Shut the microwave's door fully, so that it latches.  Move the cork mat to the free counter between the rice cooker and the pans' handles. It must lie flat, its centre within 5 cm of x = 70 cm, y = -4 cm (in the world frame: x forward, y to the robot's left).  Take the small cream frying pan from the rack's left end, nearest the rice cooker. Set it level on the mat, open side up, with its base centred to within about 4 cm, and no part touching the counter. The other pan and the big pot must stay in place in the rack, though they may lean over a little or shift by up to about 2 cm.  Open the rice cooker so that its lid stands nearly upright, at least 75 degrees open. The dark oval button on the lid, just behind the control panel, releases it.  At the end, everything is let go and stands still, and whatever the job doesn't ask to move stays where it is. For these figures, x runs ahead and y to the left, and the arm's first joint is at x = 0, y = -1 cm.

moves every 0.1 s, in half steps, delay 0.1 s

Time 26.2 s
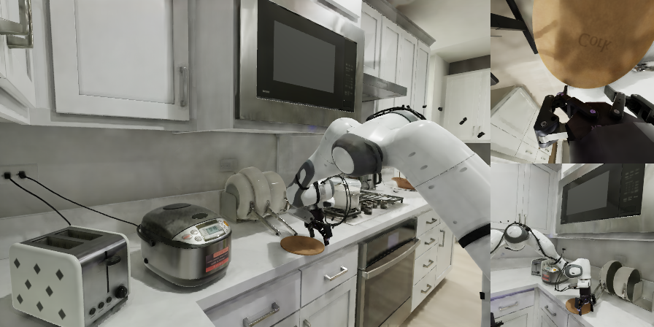C505 R583612507521597509459501591087e577500392

R462502483502506502500
R458500480502510504500
R455500474500512504500
R451500470500514504500
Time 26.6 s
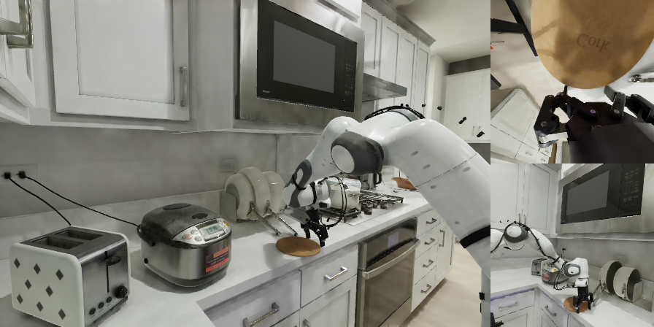C505 R577612504520598508459500591087e575499390

R449500469498516504500
R447500467498518504500
R447500467498520504500
R447500469498520504500
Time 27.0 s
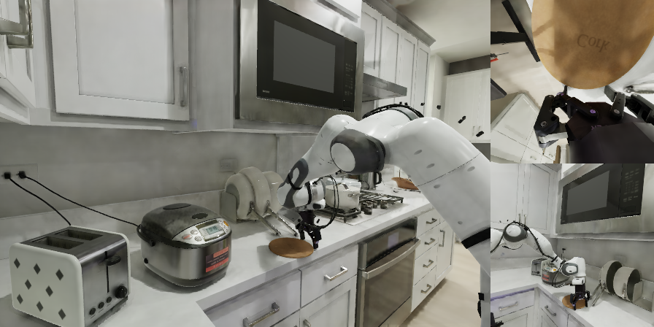C505 R569612500518598508464499593087e574498388

R447500469496520504500
R447500473496518504500
R445500475498518504500
R444500479498514504500
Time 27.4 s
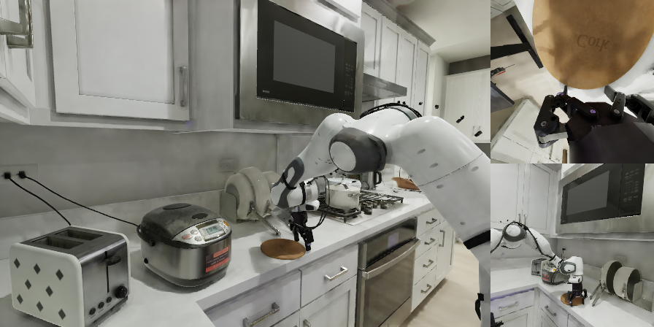C505 R560612496516599506470499595087e572497385

R442498483498512504500
R440498485498510502500
R441498487498510500500
R441498489498508500500
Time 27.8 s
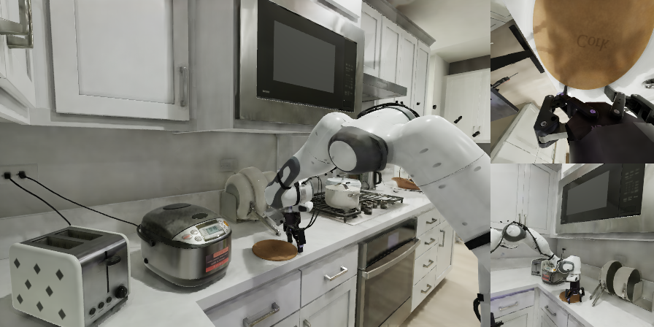C505 R552612492514599505473499596087e570497384

R439498492498508498500
R441500493500508498500
R441502495500508498500
R460506502500508496500
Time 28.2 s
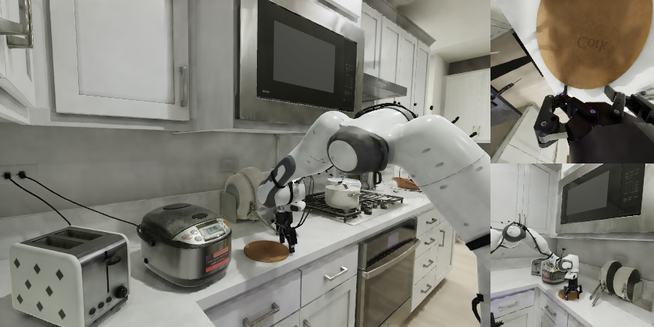C505 R543611489512599504473499596087e569497382

R476508506500508496500
R497490514499516494500
R508470517499524494500
R512450519502530496500
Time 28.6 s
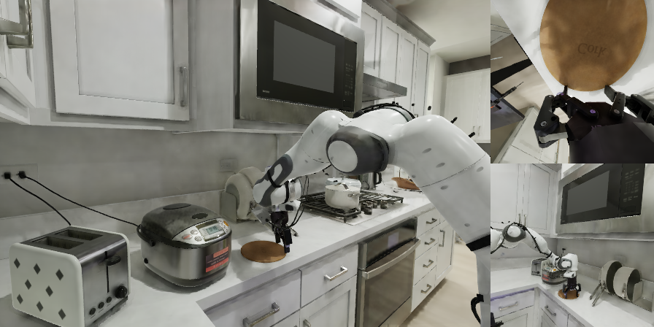C505 R539610488512599503476500597087e568498381

R514438519502534496500
R511452513502526496500
R505470508500518496500
R502486504500512496500
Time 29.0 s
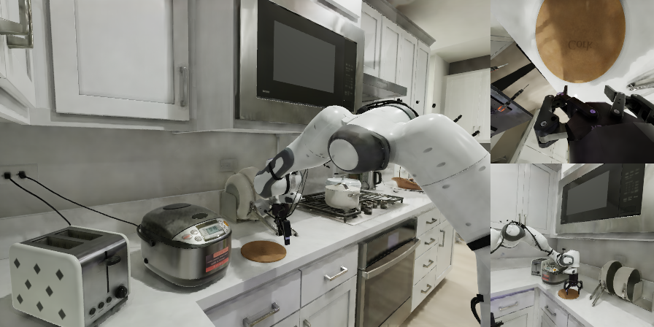C505 R540603490512599502487499599087e569496381

R502496504499508494500
R503500506499508494500
R503500506501506494500
R503500508501504494500
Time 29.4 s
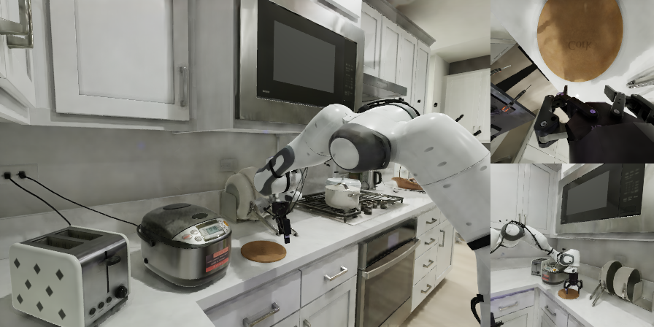C505 R540602489512599501490500599087e570496381

R503502510502502496500
R503504510
R503504508
R502504504
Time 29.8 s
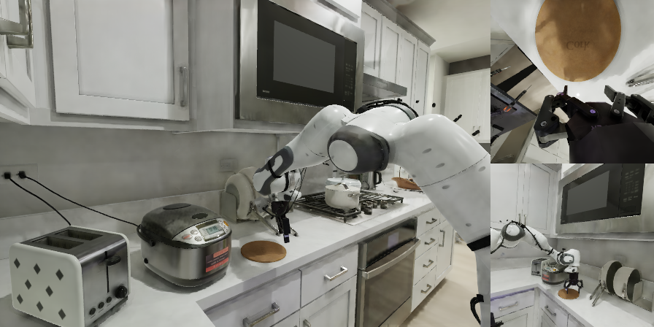C505 R540601490514599501491500600087e569497381

hold
hold
hold
hold
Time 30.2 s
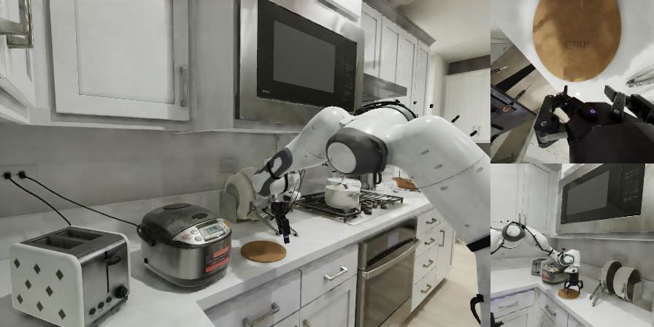C505 R541602490514599502491500600087e568498382

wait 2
R495490513503510512460
R491480529506518526460
R486472541509526537460
R483468552512530545460
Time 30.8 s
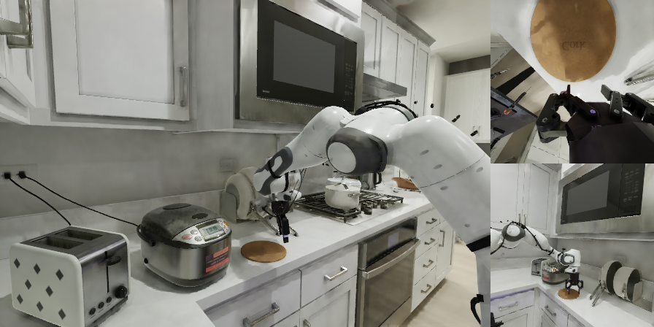C505 R540601492511599503496498600070e569497382

R483464552513530549468
R478466548513532551476
R478468544513532551485
R478468542513530551494
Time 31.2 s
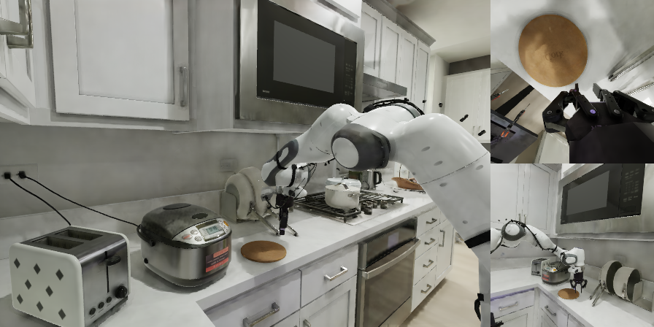C505 R539596501491599508512493599036e573496384

R480468540513530549500
R482466540513530549500
R484466542515530549500
R486466541515530549500
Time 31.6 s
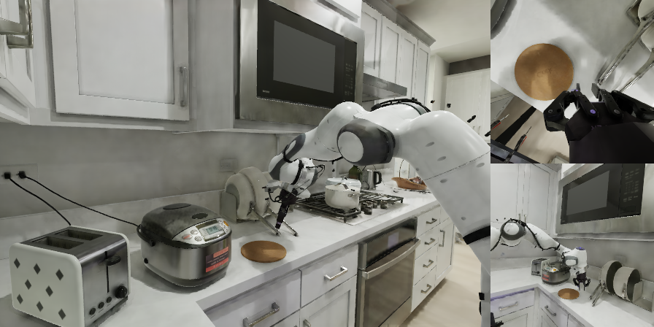C505 R535592508471594517530492595033e578494386

R488468543516530547500
R490470545516530545500
R493476549516530543500
R495480553516530543500
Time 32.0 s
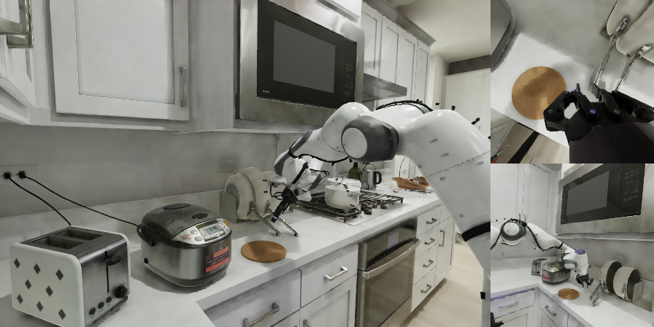C505 R532588516453584529546495589033e581493388

R496492563520532540500
R496502567519532536500
R501510558516526525500
R503520556514522517500
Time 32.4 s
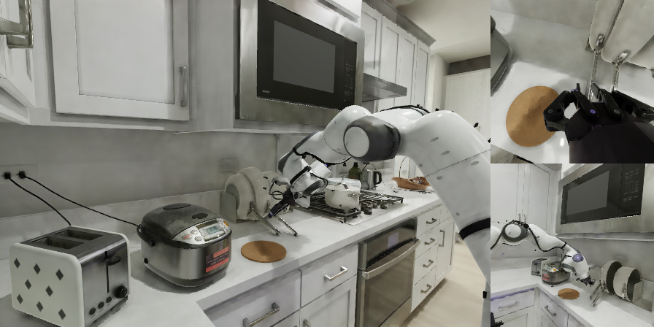C505 R529585523442570542559500581033e583495391

R503524552513518511500
R505526550513518509500
R506526546511516507500
R510524541509514505500
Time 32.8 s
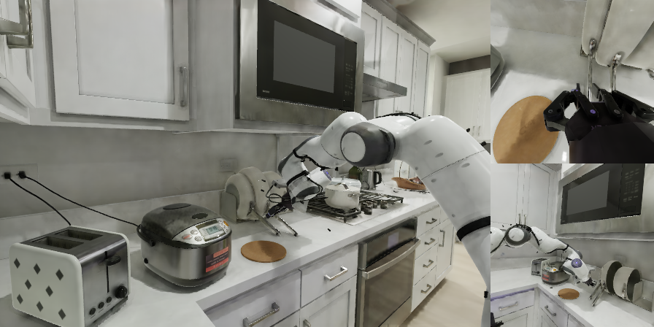C505 R527587529440564549564501577033e583498395

R512520539508514503500
R513518537508512503500
R513518535508512503500
R513520533508512503500
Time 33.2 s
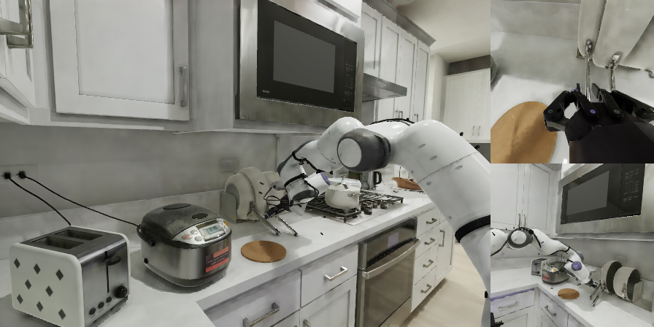C505 R526589532440561552567501575033e582501397

R515518527506512501500
R516516521506510501500
R516512517504508500500
R517510514504508500500
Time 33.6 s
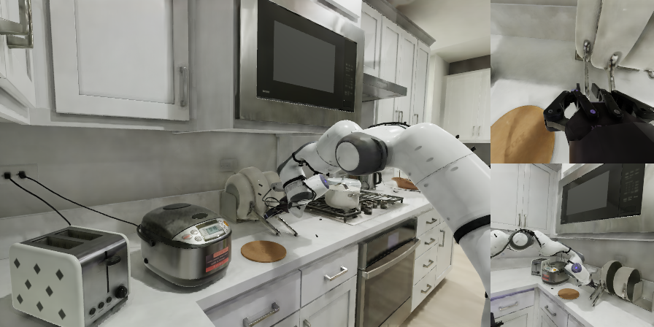C505 R526590534440558555568501573033e581503398

R519510512502508498500
R519512512502508498500
R515512509502506498500
R511508505
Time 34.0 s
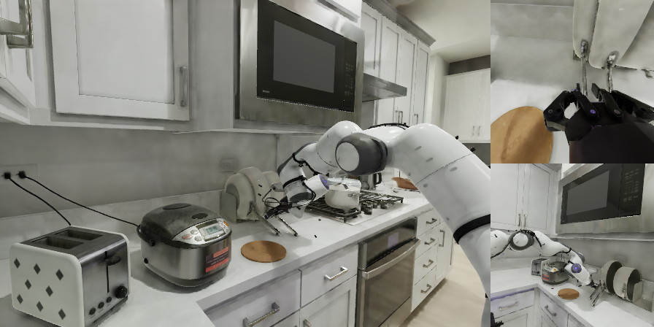C505 R527591535441558556570500572033e581504399

R504504504
hold
hold
hold
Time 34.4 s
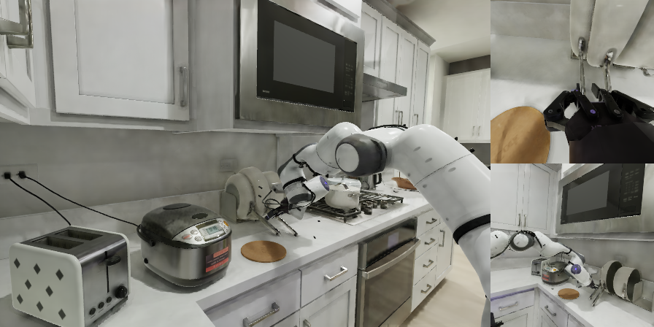C505 R528592536442558557571500571033e582505400

hold
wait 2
R485514513
R472526525
R469530529
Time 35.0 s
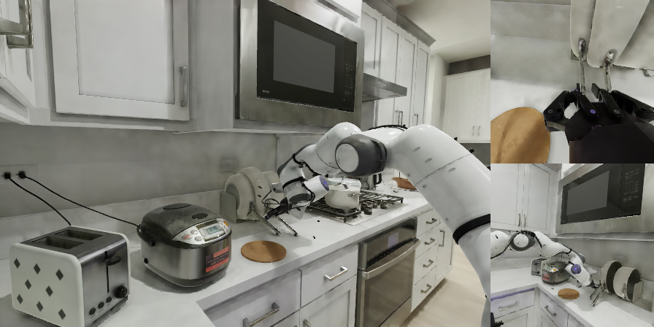C505 R527592537442558558570499571033e581505400

R467536533
R471532533
R475526532
R479522528
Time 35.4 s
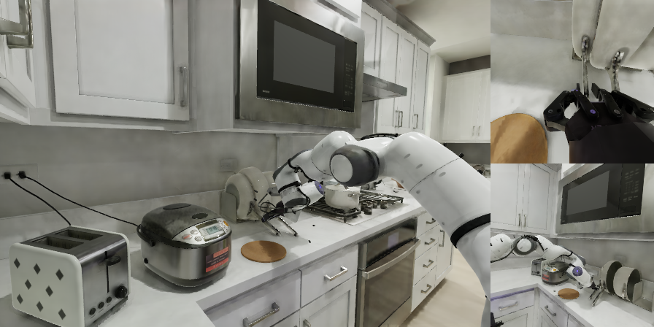C505 R523596540442558557570499571033e579511403

R482516526
R484514522
R490510517
R492510517
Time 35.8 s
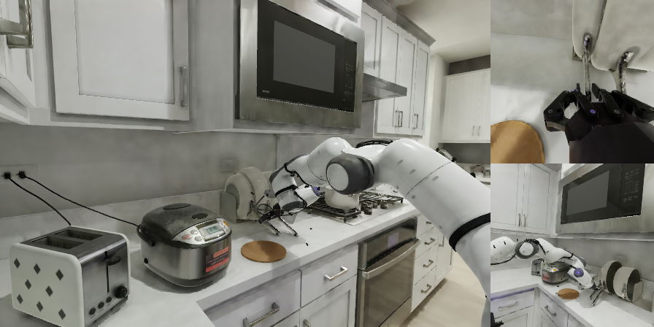C505 R520598543442557558570499571033e578516405

R492510517
R492512517
R493510513
R497508510
